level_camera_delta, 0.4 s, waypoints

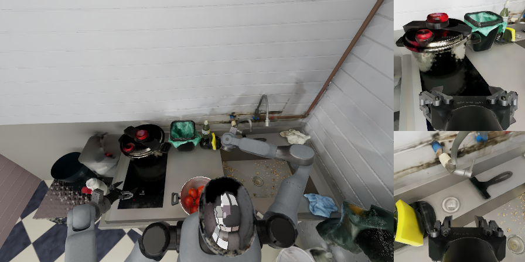R 234 1001 748, 26 81 53, 90 0 -44, 50. L -411 925 411, 29 59 75, 94 -1 -35, 102. Camera 1114, -2 75 66, 100 3 0

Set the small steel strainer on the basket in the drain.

R500518525497497501506
